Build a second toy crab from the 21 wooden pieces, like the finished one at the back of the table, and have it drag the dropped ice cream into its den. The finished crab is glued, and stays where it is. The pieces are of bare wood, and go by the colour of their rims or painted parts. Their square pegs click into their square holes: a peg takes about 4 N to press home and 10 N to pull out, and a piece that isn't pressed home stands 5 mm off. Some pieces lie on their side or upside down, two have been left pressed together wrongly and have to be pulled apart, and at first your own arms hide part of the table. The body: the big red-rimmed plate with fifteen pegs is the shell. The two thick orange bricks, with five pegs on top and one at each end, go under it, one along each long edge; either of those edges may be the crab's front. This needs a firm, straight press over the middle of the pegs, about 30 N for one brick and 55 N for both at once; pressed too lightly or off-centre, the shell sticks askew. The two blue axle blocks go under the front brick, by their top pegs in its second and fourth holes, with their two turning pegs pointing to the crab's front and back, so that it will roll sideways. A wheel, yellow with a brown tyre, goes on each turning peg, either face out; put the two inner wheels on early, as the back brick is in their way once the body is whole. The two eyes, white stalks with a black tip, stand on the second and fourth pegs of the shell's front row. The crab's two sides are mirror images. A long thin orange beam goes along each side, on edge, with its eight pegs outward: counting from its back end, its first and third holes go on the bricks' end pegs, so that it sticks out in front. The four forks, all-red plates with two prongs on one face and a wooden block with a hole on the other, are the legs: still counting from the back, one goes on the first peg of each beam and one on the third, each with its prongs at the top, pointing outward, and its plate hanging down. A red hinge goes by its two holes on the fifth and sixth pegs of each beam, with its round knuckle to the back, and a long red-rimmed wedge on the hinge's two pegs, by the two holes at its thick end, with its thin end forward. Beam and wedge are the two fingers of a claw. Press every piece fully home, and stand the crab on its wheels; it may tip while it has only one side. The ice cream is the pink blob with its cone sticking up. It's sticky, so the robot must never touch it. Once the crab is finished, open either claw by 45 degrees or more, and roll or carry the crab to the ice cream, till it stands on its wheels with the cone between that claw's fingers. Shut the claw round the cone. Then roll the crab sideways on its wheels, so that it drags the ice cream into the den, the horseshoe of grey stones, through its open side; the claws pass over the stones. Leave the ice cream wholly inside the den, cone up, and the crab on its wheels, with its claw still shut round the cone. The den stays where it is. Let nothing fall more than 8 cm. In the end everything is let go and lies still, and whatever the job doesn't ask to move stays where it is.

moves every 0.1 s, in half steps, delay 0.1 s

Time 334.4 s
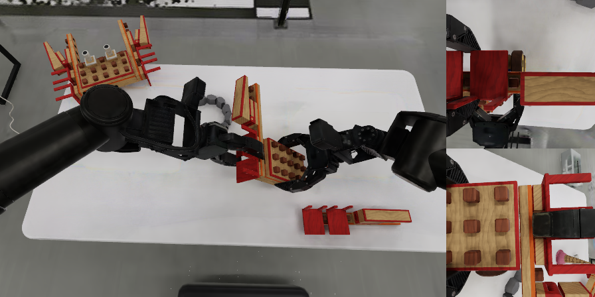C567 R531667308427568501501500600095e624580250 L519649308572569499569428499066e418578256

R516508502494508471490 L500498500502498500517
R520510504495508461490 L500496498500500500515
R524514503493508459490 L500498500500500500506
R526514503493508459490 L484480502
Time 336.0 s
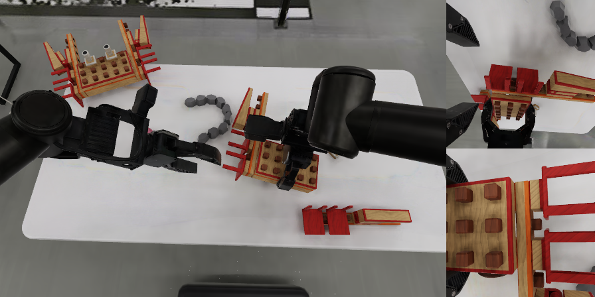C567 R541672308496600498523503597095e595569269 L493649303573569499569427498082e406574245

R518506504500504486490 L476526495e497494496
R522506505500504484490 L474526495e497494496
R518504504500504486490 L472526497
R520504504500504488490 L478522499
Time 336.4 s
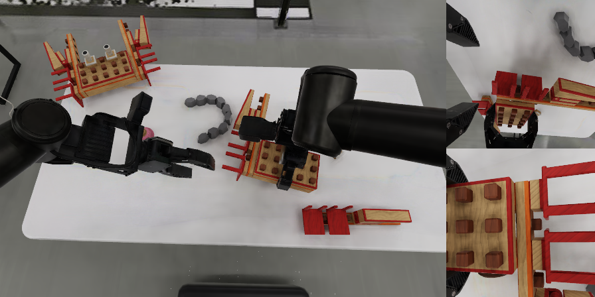C567 R541673308504600497525502597095e589569270 L490653302573569499569427498082e406574244

R521502507501504488490 L480522496
R519502506501502488490 L480522496
R518504504501502490490 L480520496
R520504504501502490490 L478522495
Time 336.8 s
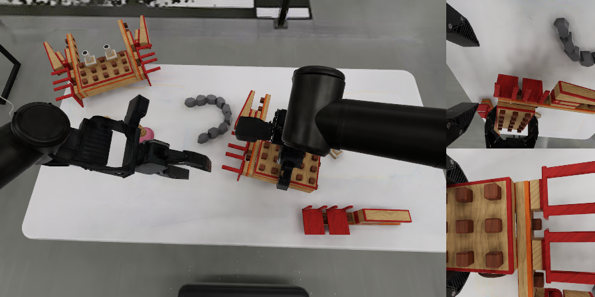C567 R542673308508600496526501597095e585569271 L488655301573569500569427498082e405574244

R519502506501504490490e483488504 L482518496
R518502504501502492490e488488502 L486514498
R519500510503500494490 L490510499
R519500508 L490510499
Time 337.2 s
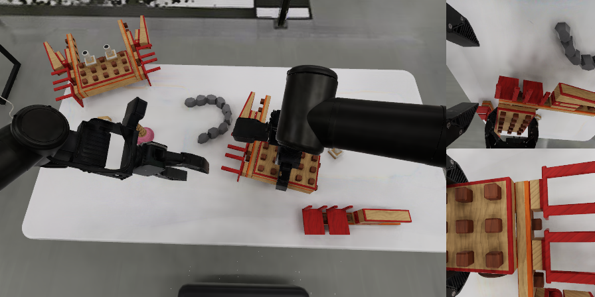C567 R542674308511599496527501596095e583568271 L487657301573569500569427498082e405575243

R517500506 L490510499
R512500503 L490510499
R508500503 L494508499
R504500502 L496504500
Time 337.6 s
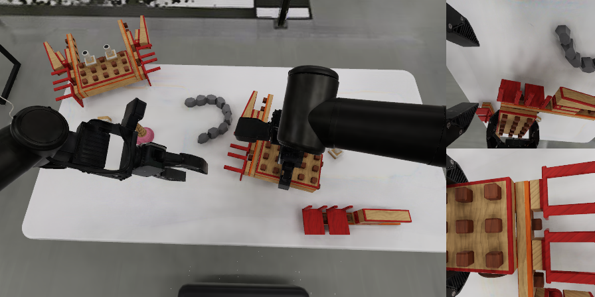C567 R544674309512599497527500596095e583568271 L486658301572569500569428499082e405575243

hold
hold
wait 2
R502498500497500490490
R504498499494500481490
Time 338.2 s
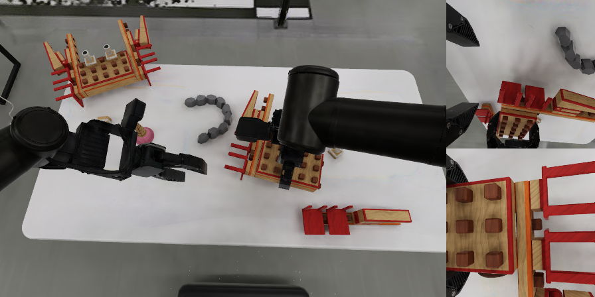C567 R545674309514599496527500596095e582568271 L486658301572570500570428499082e405575243

R502496500495500477490
R508496501495500477490
R506498503498500486490
R499506496
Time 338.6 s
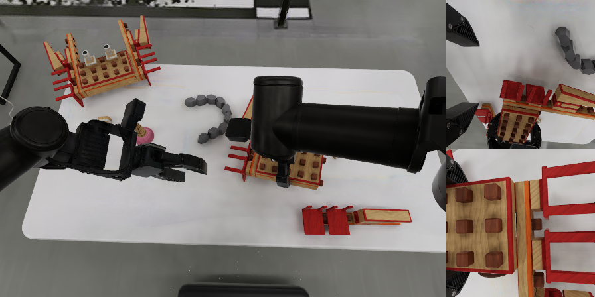C567 R546672309529596493527499596095e570569271 L485658301572570500570428499082e405575243

R497504494
hold
hold
R498506500
R498512500
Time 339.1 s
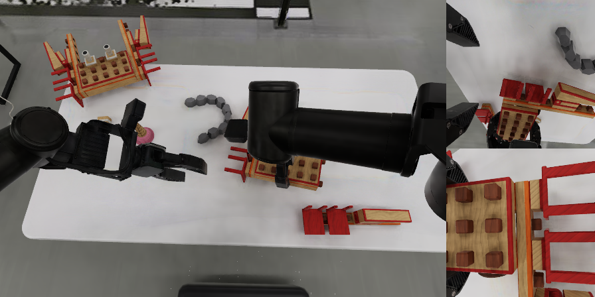C567 R546673309529595492527499596095e570571271 L485658301572570500570428499082e405575243

R499516496
R499514496
R500512498e500504500
R500508498e500498500
